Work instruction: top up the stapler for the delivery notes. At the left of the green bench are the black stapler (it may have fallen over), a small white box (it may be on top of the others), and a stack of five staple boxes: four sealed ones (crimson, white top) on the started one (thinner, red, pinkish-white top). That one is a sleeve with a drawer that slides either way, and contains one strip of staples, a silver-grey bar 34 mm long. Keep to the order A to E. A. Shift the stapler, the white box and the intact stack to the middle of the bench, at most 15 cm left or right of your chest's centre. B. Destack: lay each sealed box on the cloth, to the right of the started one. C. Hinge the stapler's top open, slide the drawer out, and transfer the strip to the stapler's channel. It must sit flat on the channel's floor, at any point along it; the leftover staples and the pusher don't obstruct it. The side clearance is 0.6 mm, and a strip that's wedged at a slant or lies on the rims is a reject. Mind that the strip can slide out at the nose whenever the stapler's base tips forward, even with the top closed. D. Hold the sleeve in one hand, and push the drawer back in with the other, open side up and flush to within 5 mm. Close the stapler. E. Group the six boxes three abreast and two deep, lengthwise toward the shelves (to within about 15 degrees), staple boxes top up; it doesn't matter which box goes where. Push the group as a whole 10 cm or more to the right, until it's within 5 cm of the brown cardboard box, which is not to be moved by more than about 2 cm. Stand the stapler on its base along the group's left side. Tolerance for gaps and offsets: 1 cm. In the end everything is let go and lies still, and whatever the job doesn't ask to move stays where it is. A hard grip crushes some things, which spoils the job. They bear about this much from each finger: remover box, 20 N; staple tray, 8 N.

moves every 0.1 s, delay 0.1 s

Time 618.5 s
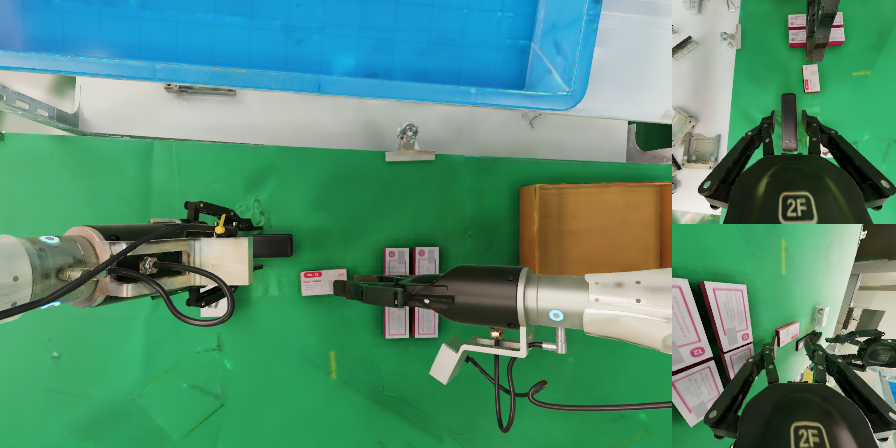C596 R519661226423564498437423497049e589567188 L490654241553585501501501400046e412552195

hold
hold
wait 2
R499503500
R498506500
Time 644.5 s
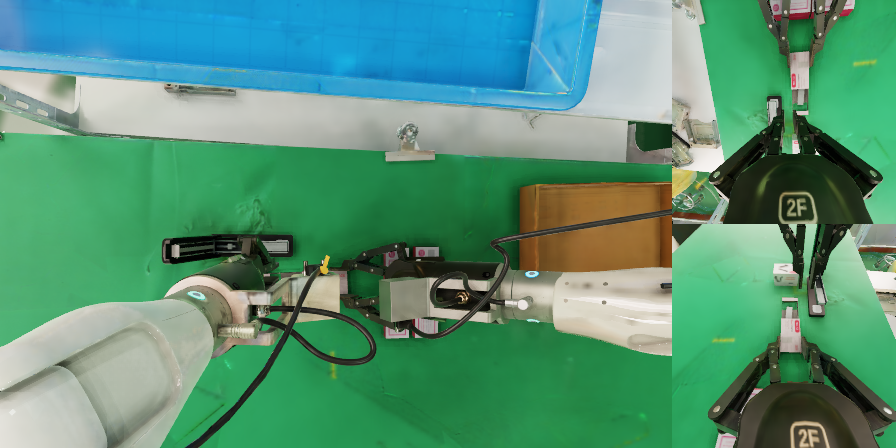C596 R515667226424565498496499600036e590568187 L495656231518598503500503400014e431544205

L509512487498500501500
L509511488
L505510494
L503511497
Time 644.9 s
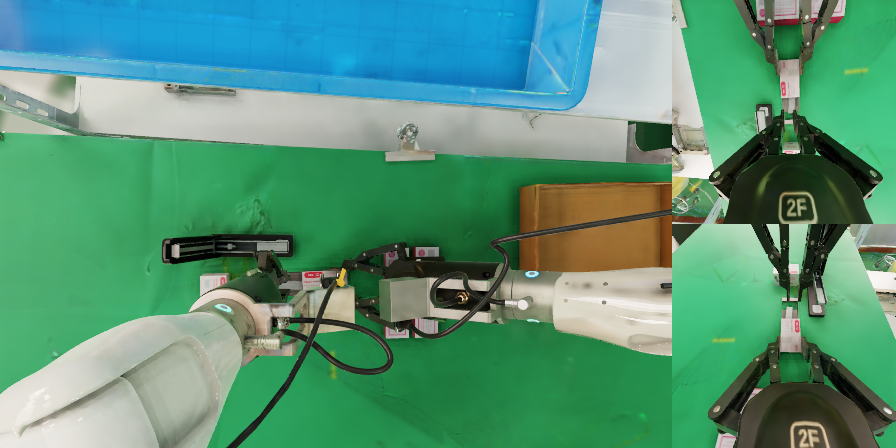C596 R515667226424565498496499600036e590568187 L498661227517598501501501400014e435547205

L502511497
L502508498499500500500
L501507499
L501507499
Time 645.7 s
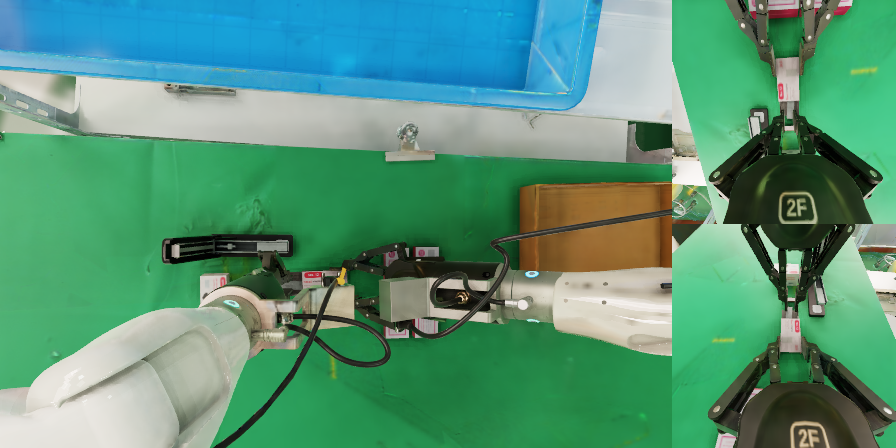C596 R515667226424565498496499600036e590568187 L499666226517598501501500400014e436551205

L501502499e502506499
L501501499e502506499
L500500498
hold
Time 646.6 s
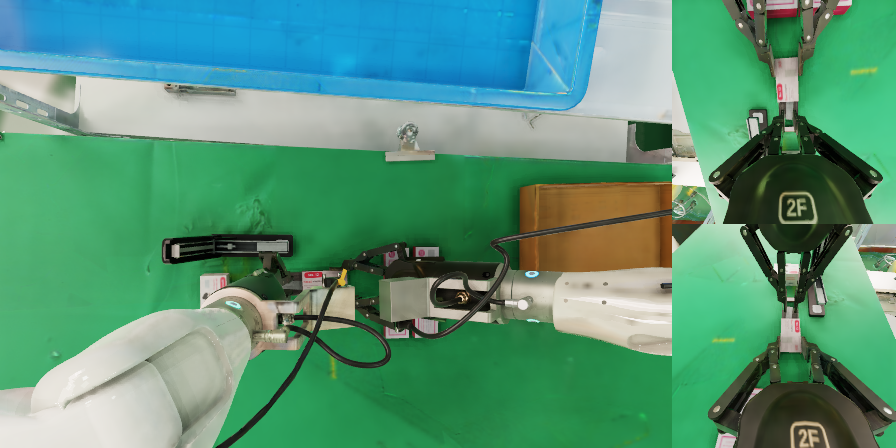C596 R515667226424565498496499600036e590568187 L499667226517598500500500400014e436552204

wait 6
L498500500
L496500500
L495500500
L496500500
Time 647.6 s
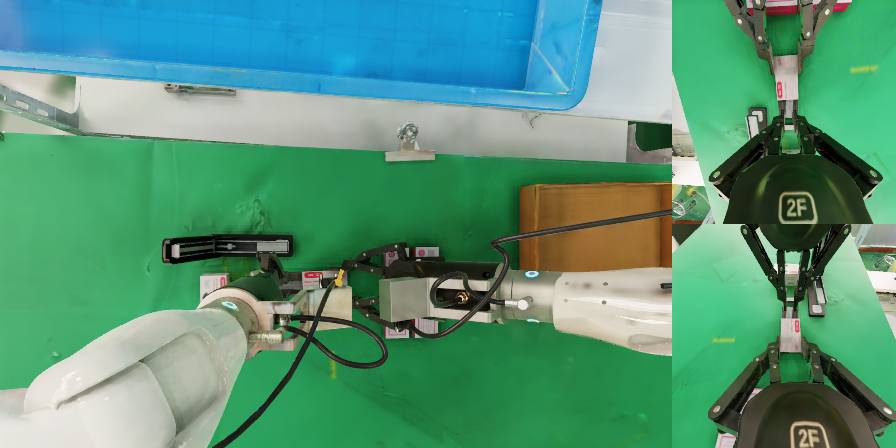C596 R515667226424565498496499600036e590568187 L498667226517598500501500400014e435552204

L498501500
L500502500
L500503500
L501503501
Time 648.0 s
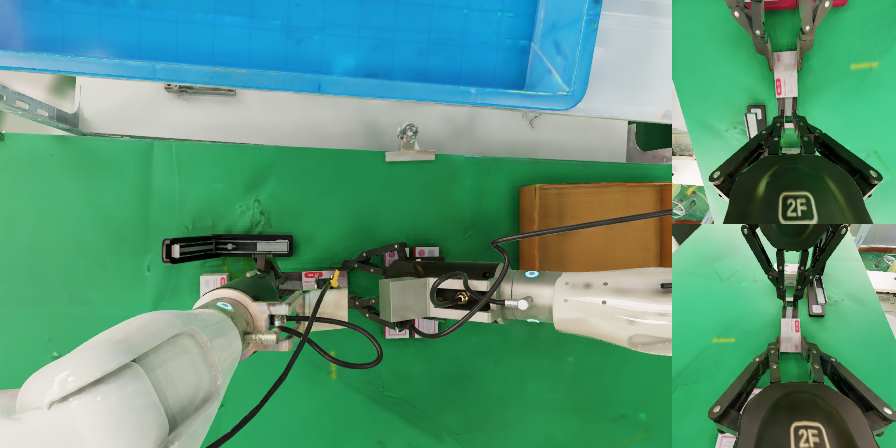C596 R515667226424565498496499600036e590568187 L497667225517598500500500400014e434552204

L503502501
L505501501
L507501500
L506501500
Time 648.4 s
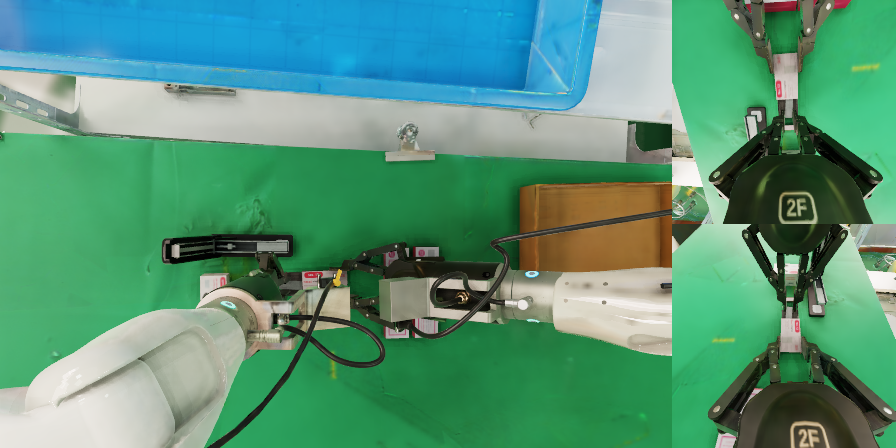C596 R515667226424565498496499600036e590568187 L498668226517598500501500400014e435553204

L504500500
hold
L501500501500500500495
L501500501500500500495
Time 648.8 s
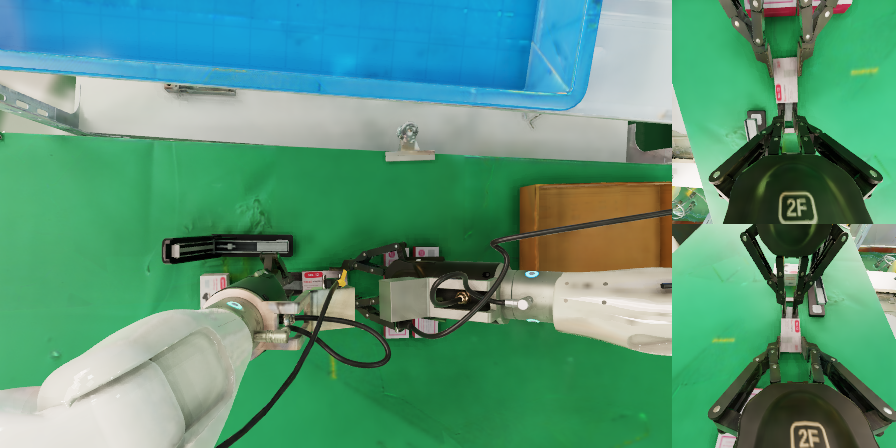C596 R515667226424565498496499600036e590568187 L499668225517598500501500400013e436553204

L501500501500501500494
L501500500500501500495
hold
hold
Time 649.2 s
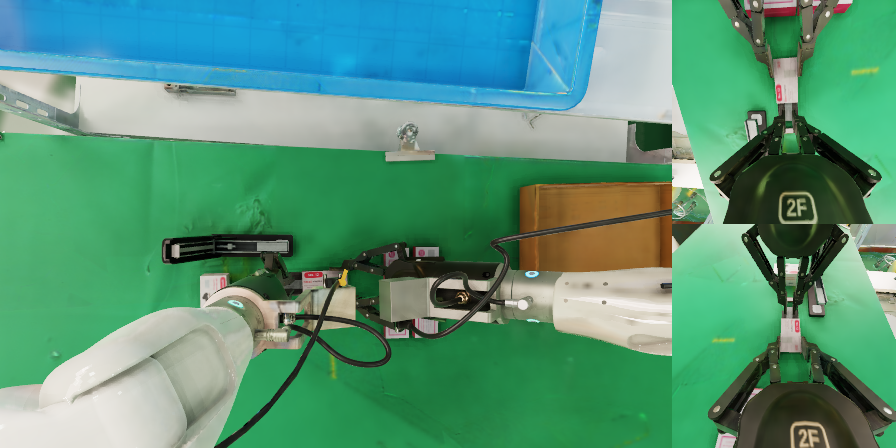C596 R515667226424565498496499600036e590568187 L499668226517598500500500400011e436553204

L499500500500500500504
L498499500
L497494500
L497490501
L497490501
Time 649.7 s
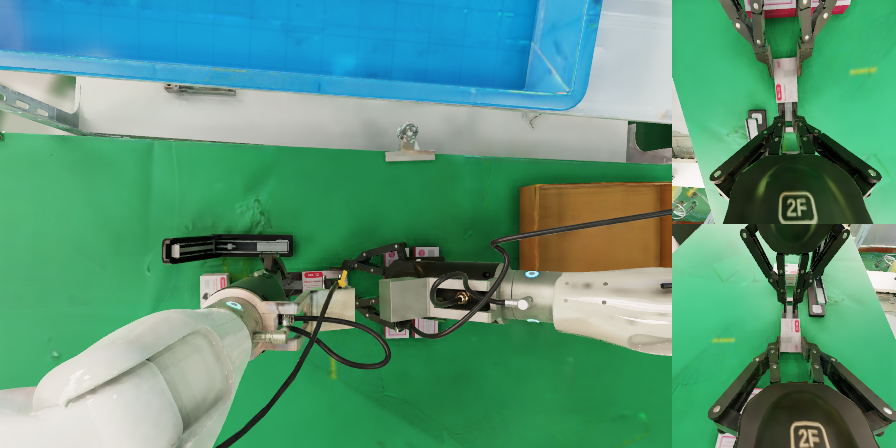C596 R515667226424565498496499600036e590568187 L499666226517598500500500400011e436552204

L499492500
L499496500
L499498500
hold
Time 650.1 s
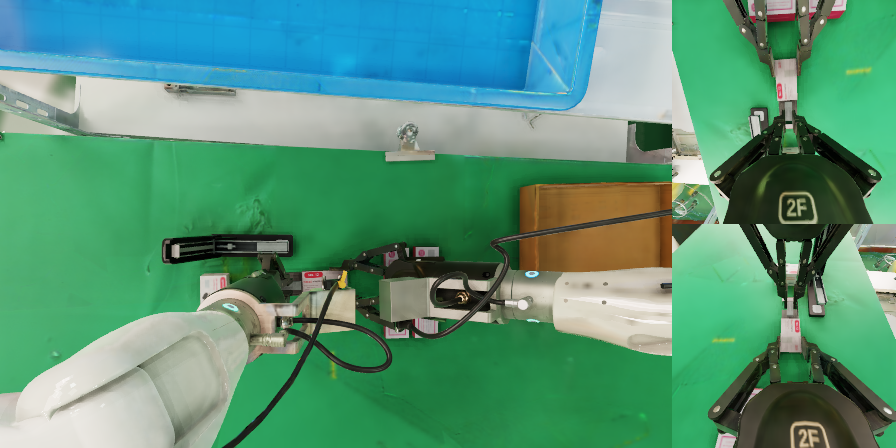C596 R515667226424565498496499600036e590568187 L499664226517598500500500400011e435550205

hold
L498493501
L497487501501500500500
L492482508503500499500
L486479514504500499500
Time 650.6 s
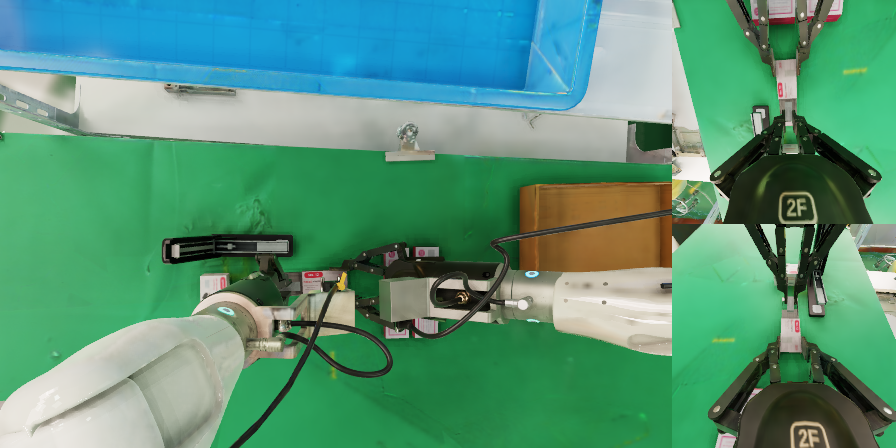C596 R515667226424565498496499600036e590568187 L498660226518598501500501400011e434548205

L480486521504499499500
L481495521503499499500
L483499519
L491498512501499499500
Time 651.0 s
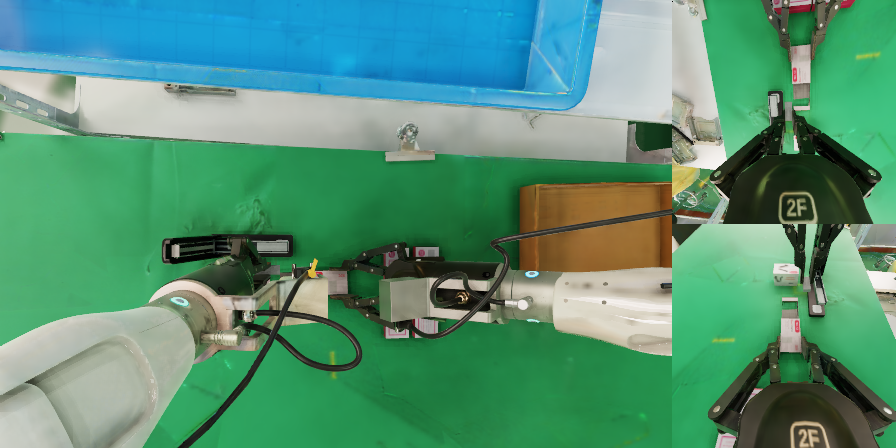C596 R515667226424565498496499600036e590568187 L490656234519598506500506400011e426545204

L493500510502499499500
L492501510
L492502509501500499500
L494502507
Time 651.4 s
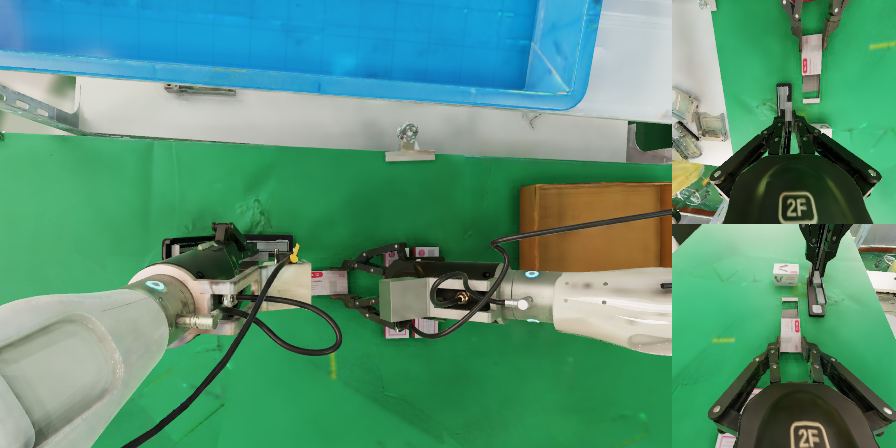C596 R515667226424565498496499600036e590568187 L487656238519598508500508400011e424545203

L495502506501499499500
L496501506
L496501504
L497503504501500500500
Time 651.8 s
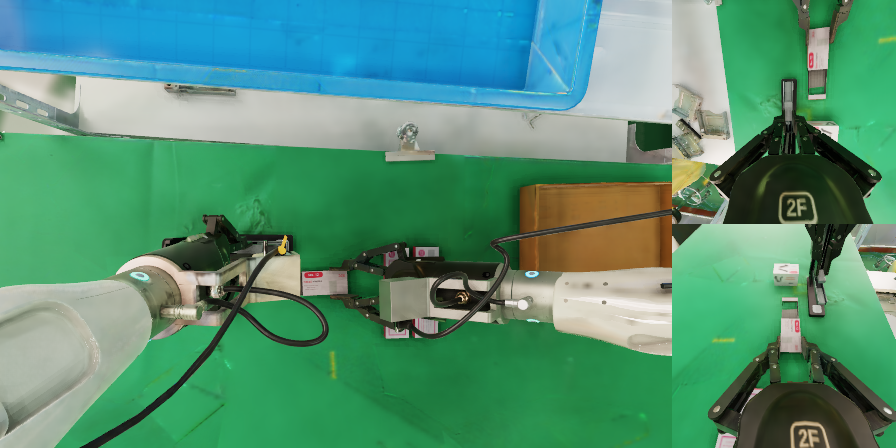C596 R515667226424565498496499600036e590568187 L485657240520598509501509400011e422546202

L497505503
L498504502
L498503500
hold
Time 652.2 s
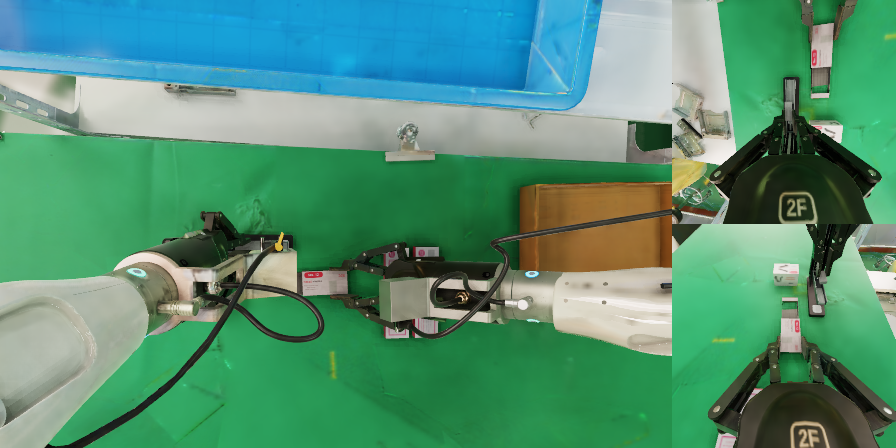C596 R515667226424565498496499600036e590568187 L484658241520597510500510401011e422547202

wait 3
L499502500501501499500
L499503500501502499500
L498505500
L500505500
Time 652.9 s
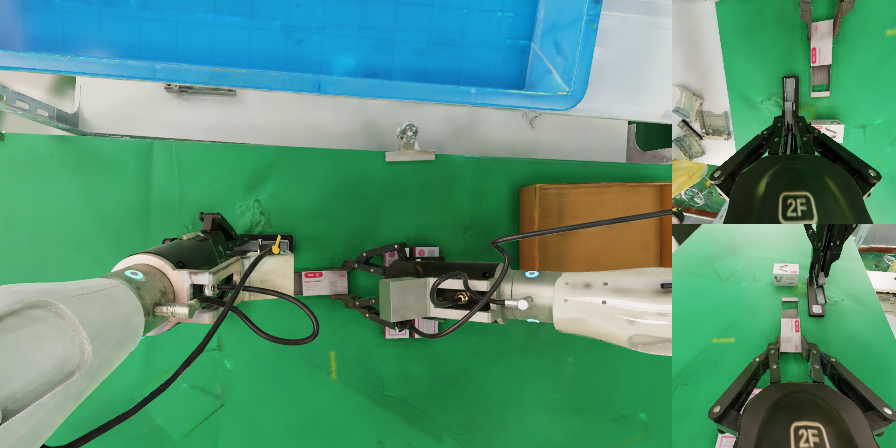C596 R515667226424565498496499600036e590568187 L484659241521597510499511401011e421547201

L500503499
L500501498
L500501497
L500501497
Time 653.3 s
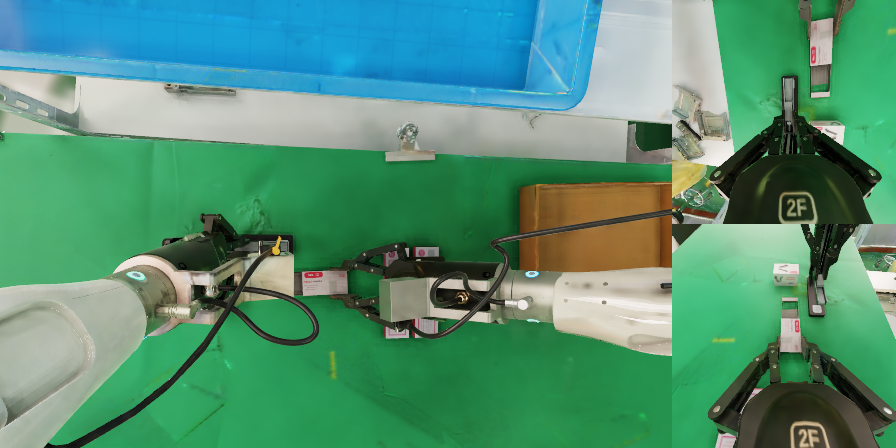C596 R515667226424565498496499600036e590568187 L484660240521597510499511401011e421548201

L500502498
L500502499
L500502499498501500500
L500501500497501500500
